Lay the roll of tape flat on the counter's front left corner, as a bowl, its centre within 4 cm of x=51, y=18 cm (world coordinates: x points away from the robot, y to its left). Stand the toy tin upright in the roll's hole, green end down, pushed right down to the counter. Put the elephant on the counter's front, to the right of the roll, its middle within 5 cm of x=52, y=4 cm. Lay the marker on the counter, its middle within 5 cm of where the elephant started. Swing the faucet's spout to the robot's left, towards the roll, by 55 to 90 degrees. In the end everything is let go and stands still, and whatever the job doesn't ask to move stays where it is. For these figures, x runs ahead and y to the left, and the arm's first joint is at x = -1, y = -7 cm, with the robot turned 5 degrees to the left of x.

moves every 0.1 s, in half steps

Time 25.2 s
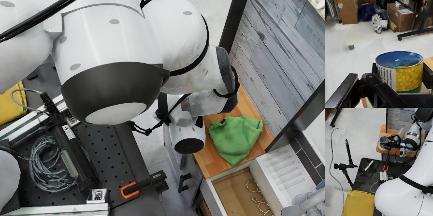C563 R512711397495539592600501505064e482574313

R502492501
R502492501
R502494501
R502494501
R502494499
R502494499
R502494499
R502494499
R502494499
R502500501
R501506502
R499510502
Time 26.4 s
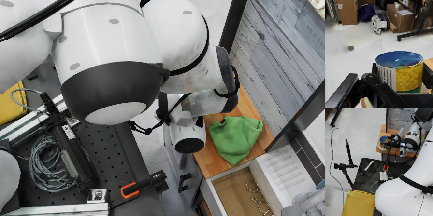C563 R512710398495539592600500505064e482574313

R499516504
R499522504498502501490
R499526504
R500530506
R500534508
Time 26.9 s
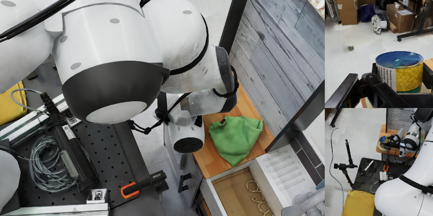C563 R512711398496539592600500505064e482575313

R502534508
R503534512502500499490
R505532515504500501490
R505528515506502500490
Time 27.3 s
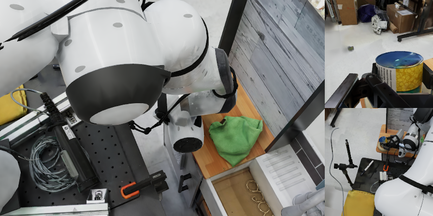C563 R512713399495538592600500505064e482577314

R503528516513502500490
R503530516517502501490
R503528512515502500490
R507530502517502501490
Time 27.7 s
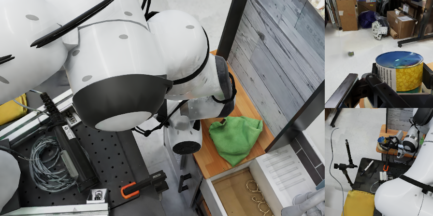C563 R511715402495532595600500505064e483582314

R507530496519502501490
R508528491519500501490
R505532488523500501490
R502532485525498501490
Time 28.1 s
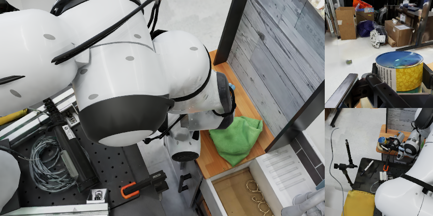C563 R512716402497523597600500503064e485589311

R500532485525498501490
R499534488517498501490
R498536492511496501490
R497532497504496501490
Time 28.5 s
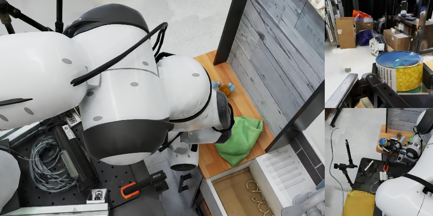C563 R513719400498515599600500502064e485596308

R496524499502494499490
R495520497
R493518496
R493518496
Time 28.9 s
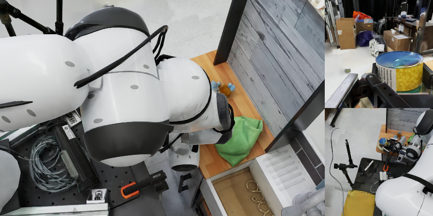C563 R513719400498514599600500502064e485597308

R493518496
R491518496
R491518496
R491518496
R491518496
R491518496
R493518496
R493518496
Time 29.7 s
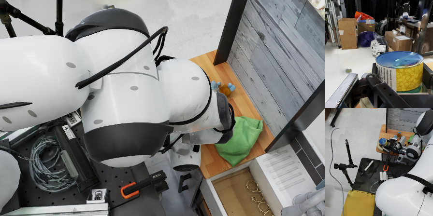C563 R513719400496514599600499504064e485598308

R494518495
R494518495
R494518495
R494518495
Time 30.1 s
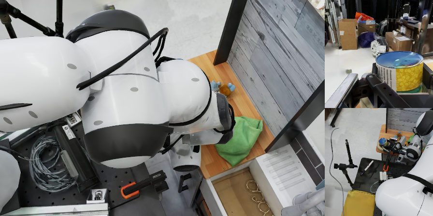C563 R513719400496513599600499504064e485598308

R497508497499500502522
R500498500498500501522
R500498500498500501522
R500498500498500501515
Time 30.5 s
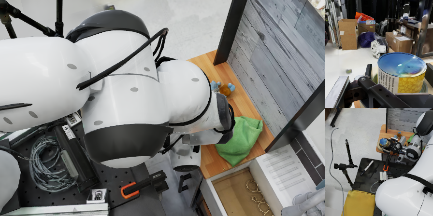C563 R513719400496513599600499505083e485598308

R500472494496500499506
R501444489492500500500
R508420483489500499500
R512402476485500498500
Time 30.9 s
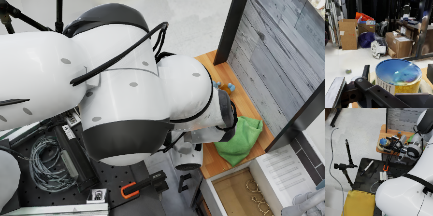C563 R514715400495514599600497505086e485593308

R514418475476492488500
R512438476470486477500
R510458476463478467500
R510474476459472460500
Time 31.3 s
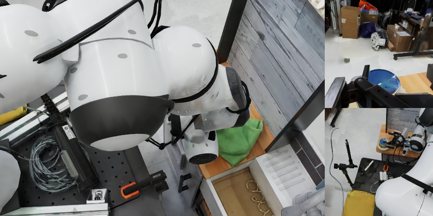C563 R519707397491526596598486512086e484581309

R516484477457468454500
R522488475457468452500
R526490474456468450500
R529492473458468448500
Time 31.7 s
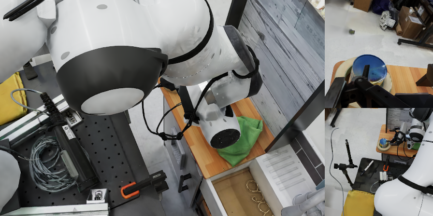C563 R523706395485547587589468532086e480572316

R533496471455468453474
R533498471450468456474
R535500471445470462477
R538500474442474465487
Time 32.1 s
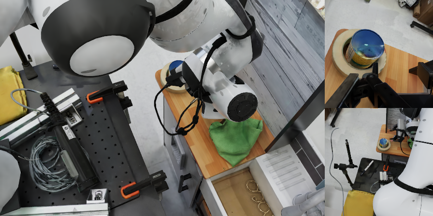C563 R528708391484570570573461555061e475566324

R539502476440476467500
R539504478440478467500
R537508479440478467500
R536514479442480467500
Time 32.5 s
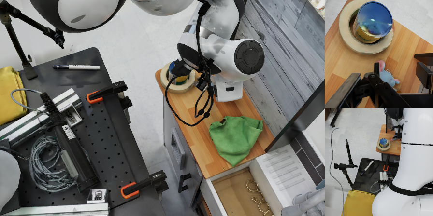C563 R533709388489589544558470576060e468564336

R534518480442480467500
R534526482445482468500
R531532485452484470500
R530534487457486473500
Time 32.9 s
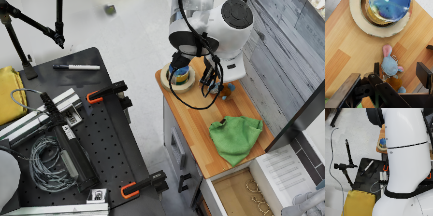C563 R536712386499598518545485588060e460566348

R528532488466490477500
R528524490473492481500
R525514493483496486500
R521506494491500490500
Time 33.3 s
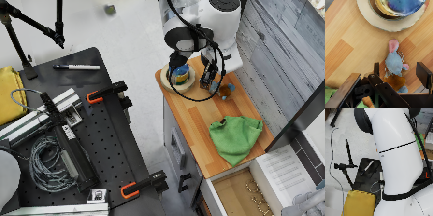C563 R537716386505600505539494592060e455571355

R519500494496502493500
R517498495
R513496496
R512498499
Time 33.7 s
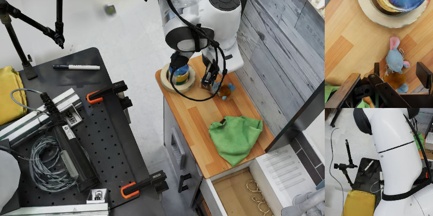C563 R538716385506600504539494592060e455572356

R510498499
R508498500
R508498500
R508498500
R508498500
R508498500
R508500500
R506500498
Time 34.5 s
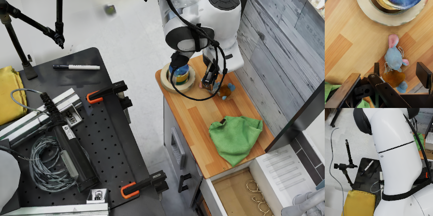C563 R539716385507600503540494592060e455572356

hold
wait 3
R502518501
R502536501
R503552503
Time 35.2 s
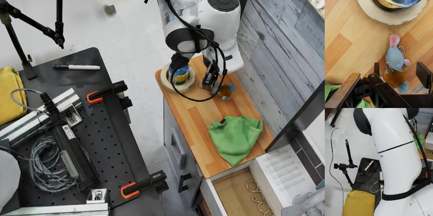C563 R540718385508600503540494592060e455574356

R504564505
R505566509
R505564511
R507544510
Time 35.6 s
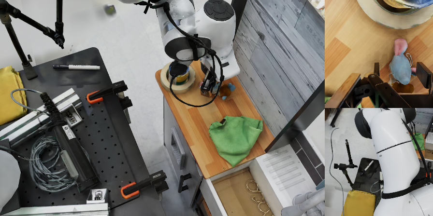C563 R539727384509600501539496592060e456581357

R507524510
R507510510507502502500
R505500511507502502500
R503498510505502503500
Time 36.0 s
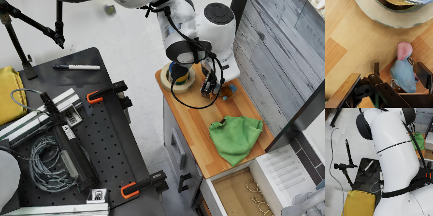C563 R540729385509600501539495592060e457583357

R500500508505502503500
R498502507505500503500
R495502506505500503500
R495502506505500503500
R497502505505500503500
R497502505
R497502505
R497502505
R497502505
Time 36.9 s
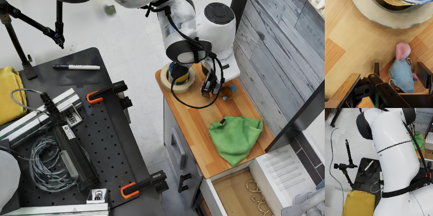C563 R540729385509600502540495592060e457583357

hold
hold
hold
R498496501
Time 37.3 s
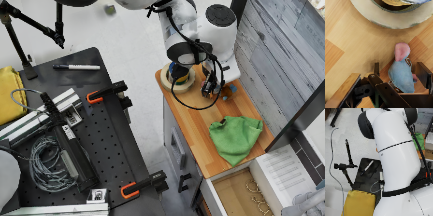C563 R541729385508600503540494591060e458584356

R498496501
R496496501
R496496501
R498496501
R498496499
R498496499
R498496499
R498496499501500502460
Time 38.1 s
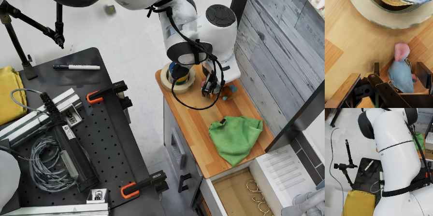C563 R541729386508600503540494592059e458584356

R498496499501500502460
R498496499501500502460
R496496501501500502460
R496496501501500502463
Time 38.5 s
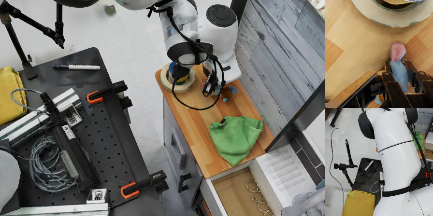C563 R541729385508600504540493592027e458583356

R494498500501500502472
R494498500499500502474
R494498500499500502475
R494498500499500502475
R494498500
R494498500
R494498500
R494498500
R491472498
R489448497
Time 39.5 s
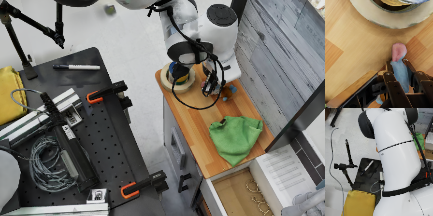C563 R541728386508600504539493592025e458582356

R478426481500504500490
R465412460498506501490
R443428425498516501490
R424448397498524501490
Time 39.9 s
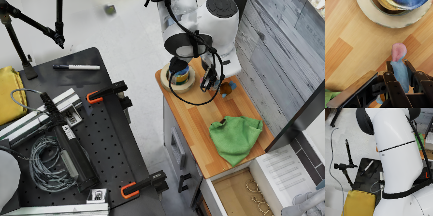C563 R538719383507600504543493590025e456573355

R415472381498530499490
R410490378499530496490
R424514404499524496490
R443532427501518496490
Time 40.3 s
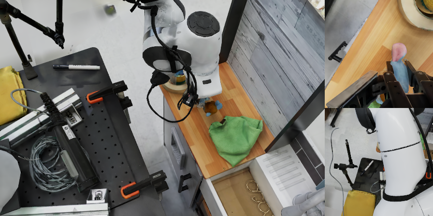C563 R526720367506600501554495584025e455565352

R470542455501512496490
R490550474501508496490
R504548484500506494490
R509548489500504492490
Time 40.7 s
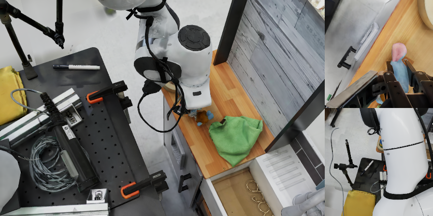C563 R521725364505600501557496582025e458567351

R515536494500502492490
R517526495500502492490
R520516496502502493533
R520510496502504493533
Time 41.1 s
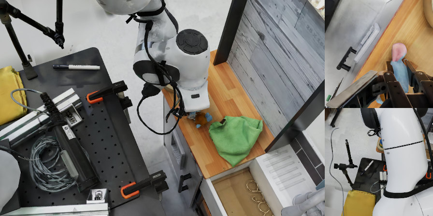C563 R521728364505600501557496582029e459569351

R519508494502504493533
R519508492500504494525
R515508494500502494515
R515508494500502494506
